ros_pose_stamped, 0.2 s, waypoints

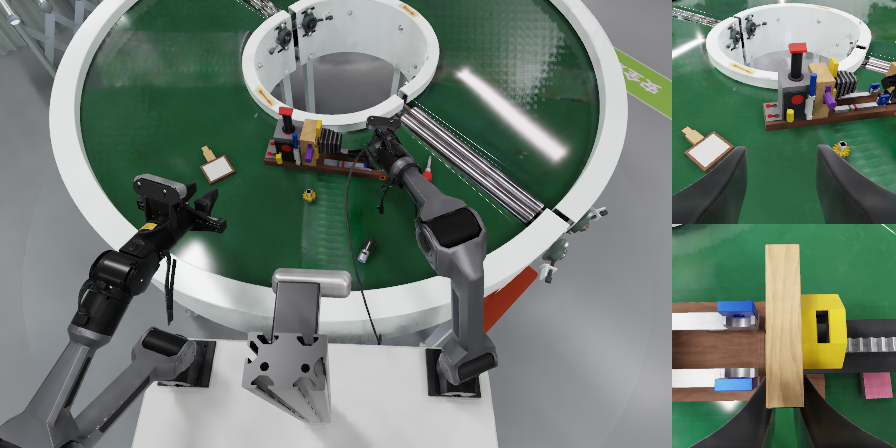R 496 -132 76, 49 -6 -87, -11 -99 0, 12. L 254 224 281, 89 -25 -38, -27 -96 1, 40. Camera -145 -39 921, 47 1 -88, 4 -100 1
right_pose: {position: {x: 0.4958, y: -0.1321, z: 0.0756}, orientation: {x: 0.965, y: -0.054, z: 0.257, w: 0.014}}
right_gripper: {position: 0.0119}
left_pose: {position: {x: 0.2535, y: 0.2236, z: 0.2814}, orientation: {x: 0.822, y: -0.110, z: 0.553, w: 0.080}}
left_gripper: {position: 0.0402}

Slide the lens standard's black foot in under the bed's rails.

right_pose: {position: {x: 0.4952, y: -0.1314, z: 0.0756}, orientation: {x: 0.965, y: -0.055, z: 0.257, w: 0.016}}
right_gripper: {position: 0.0000}
left_pose: {position: {x: 0.2535, y: 0.2237, z: 0.2813}, orientation: {x: 0.822, y: -0.110, z: 0.553, w: 0.080}}
left_gripper: {position: 0.0414}
